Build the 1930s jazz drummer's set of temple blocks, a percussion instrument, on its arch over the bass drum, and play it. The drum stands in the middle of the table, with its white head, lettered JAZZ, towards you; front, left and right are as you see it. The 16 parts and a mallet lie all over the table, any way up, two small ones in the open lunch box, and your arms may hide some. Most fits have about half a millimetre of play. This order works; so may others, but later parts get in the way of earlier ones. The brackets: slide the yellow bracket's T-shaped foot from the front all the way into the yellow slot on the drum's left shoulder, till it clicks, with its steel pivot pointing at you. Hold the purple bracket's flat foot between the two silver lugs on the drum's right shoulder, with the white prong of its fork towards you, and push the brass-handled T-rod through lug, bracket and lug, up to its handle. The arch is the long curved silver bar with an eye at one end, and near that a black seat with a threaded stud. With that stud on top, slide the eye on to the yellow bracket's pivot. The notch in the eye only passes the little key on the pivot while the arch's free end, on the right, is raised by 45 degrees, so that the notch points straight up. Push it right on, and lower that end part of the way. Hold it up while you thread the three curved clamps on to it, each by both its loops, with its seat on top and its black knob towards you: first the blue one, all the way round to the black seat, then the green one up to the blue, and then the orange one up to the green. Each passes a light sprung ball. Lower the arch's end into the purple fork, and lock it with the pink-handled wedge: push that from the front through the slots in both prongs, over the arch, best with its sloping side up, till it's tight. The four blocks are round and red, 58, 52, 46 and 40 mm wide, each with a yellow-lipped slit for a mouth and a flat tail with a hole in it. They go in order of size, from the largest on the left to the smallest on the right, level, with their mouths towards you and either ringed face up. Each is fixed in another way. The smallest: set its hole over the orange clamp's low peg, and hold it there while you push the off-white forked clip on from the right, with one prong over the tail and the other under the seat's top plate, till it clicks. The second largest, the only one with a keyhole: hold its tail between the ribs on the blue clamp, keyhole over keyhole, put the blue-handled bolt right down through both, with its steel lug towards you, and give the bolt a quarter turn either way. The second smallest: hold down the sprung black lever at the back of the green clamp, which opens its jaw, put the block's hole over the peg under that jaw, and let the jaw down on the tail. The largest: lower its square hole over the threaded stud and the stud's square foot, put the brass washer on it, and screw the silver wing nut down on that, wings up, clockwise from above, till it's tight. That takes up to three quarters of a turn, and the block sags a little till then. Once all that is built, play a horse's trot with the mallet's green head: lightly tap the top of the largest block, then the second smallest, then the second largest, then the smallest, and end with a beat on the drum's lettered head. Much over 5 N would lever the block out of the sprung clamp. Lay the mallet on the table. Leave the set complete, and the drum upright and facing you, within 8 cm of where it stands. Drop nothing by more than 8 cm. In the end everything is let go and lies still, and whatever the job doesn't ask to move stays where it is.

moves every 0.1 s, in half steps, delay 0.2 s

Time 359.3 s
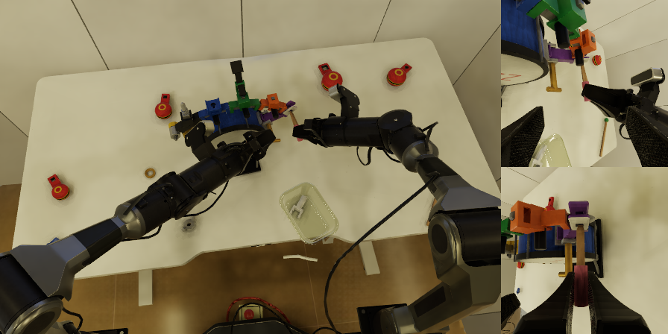C564 R525678362431562536570570515012 L505664346563540567555416499080

R498500506
hold
hold
hold
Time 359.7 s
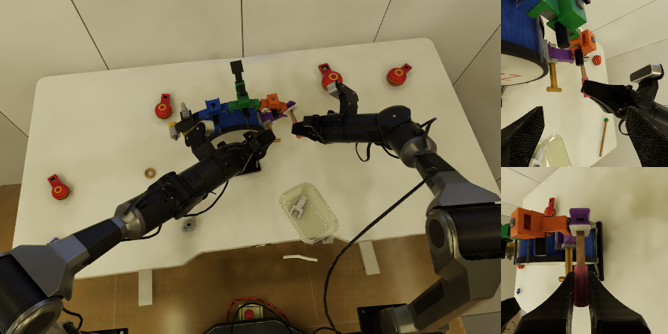C564 R524677363430562535570570515012 L505664346563540567555416499080

R498500506
R497500510
R497502512
R497502512
R498502508
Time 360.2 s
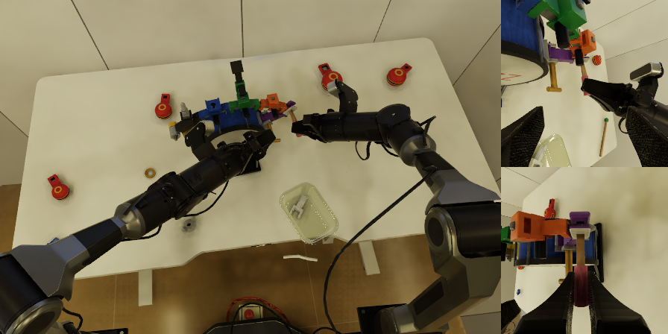C564 R524677364430562536570570515012 L505664346563540567555416499080

R499502504
hold
hold
R496502505
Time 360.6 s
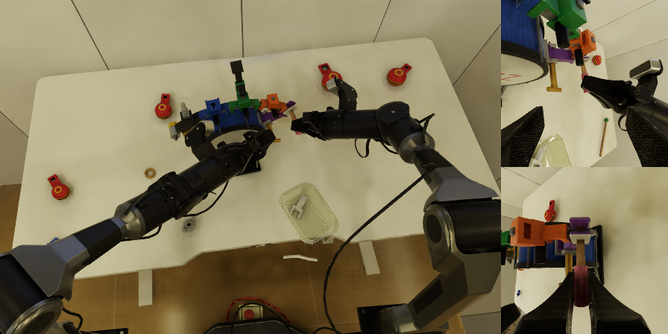C564 R524677365430562535570570515012 L505664346563540567555416499080

R495502509
R497502512
R496502513
R497502510
R499500504
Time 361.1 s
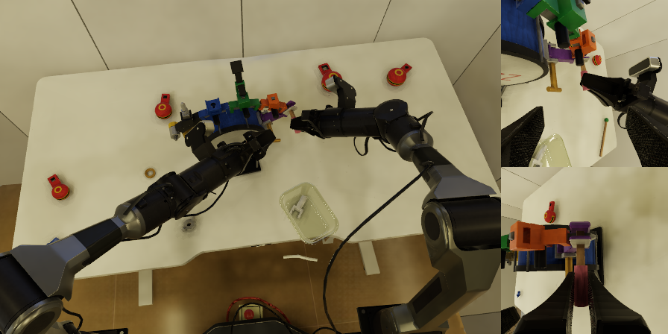C564 R524677367430562535570570515012 L505664346563540567555416499080

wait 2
R499502504
R497502510
R498500508
R499502504
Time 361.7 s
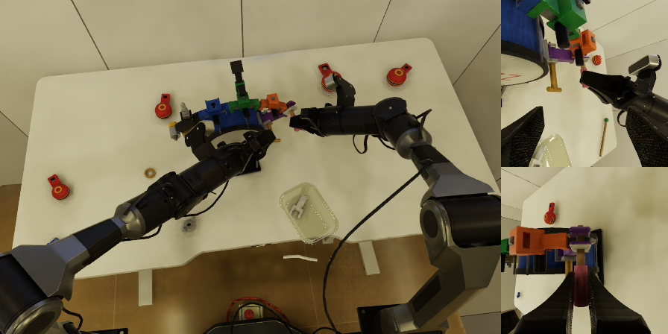C564 R523677368430562535570570515012 L505664346563540567555416499080

hold
hold
R500500506
R499498512502502501490
R499496512
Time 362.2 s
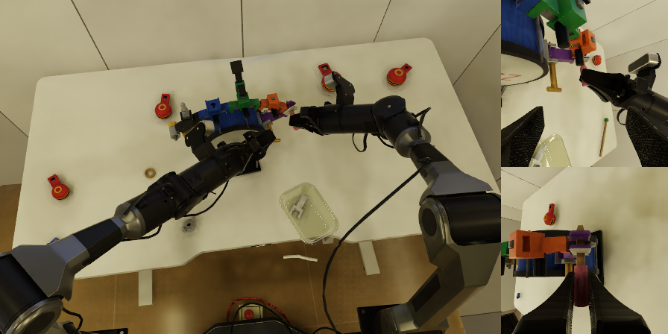C564 R523677368430562536570570515012 L505664346563540567555416499080

R500498508
R500498506
R500498506
R500498506
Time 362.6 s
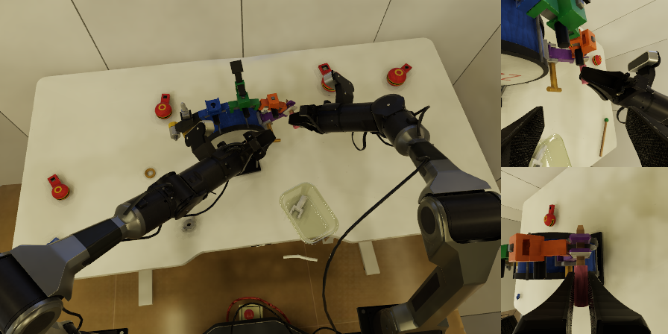C564 R523677369430562536570570516012 L505664346563540567555416499080

R500498506
R500498506
R501498504
R501498504
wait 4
R499498502499502502516
R500498500499502502516
R500498500500502500512
hold
hold
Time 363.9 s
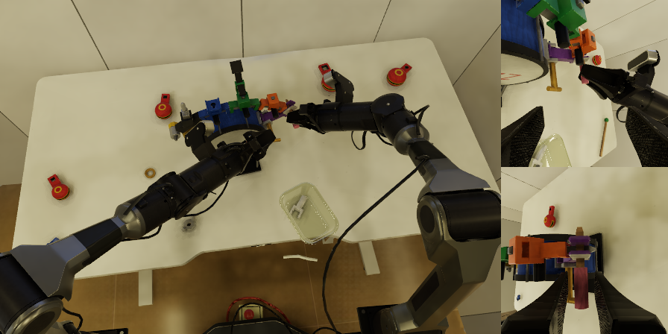C564 R523678370430562536570570515026 L505664346563540567555416499080

hold
R499498496
hold
hold
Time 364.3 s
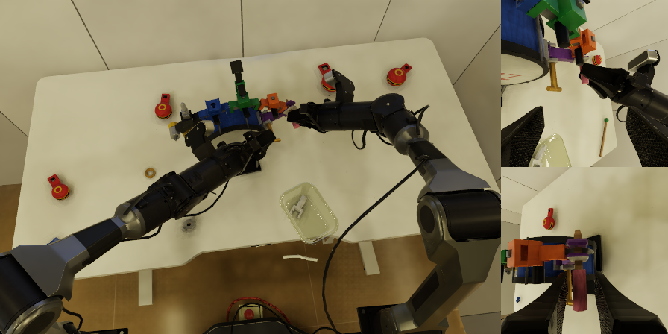C564 R523678371431562537570570514027 L505664346563540567555416499080

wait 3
R510490493 L497500497505504506470
R518484489 L493500496509508511470
R532470476498500499522 L486500492519512520484
R543462465496500499522 L478500490526516526500
R533454445488506492510 L472498490531518530500
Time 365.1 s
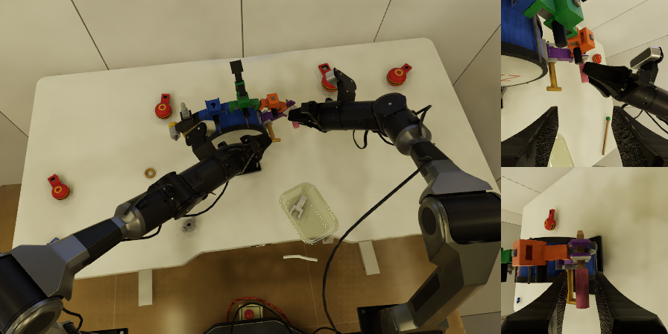C564 R525675370431562538570570514038 L505664345563541566558419494051

R517450432481510486500 L472494490532518528500
R508464442479510486500 L479492492527516520500
R499466437477512485500 L481492493526514518500
R495464432476514483500 L479490492525516520500
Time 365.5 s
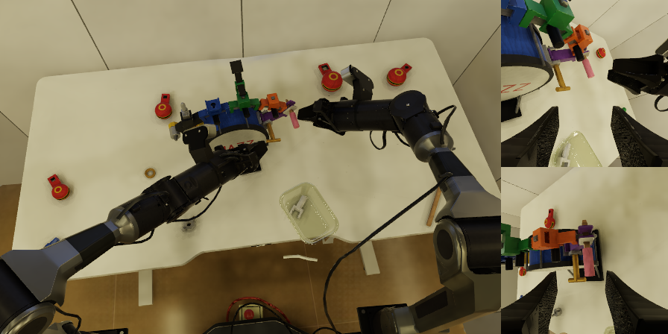C564 R530666362437568538575566506048 L502665344563541565569431477051

R495458436478514483500 L481490493524514519500
R496454434476516481500 L480490490525514520500
R497452432477518479500 L480492490525516520500
R499458439478518481500 L480494490524514519500
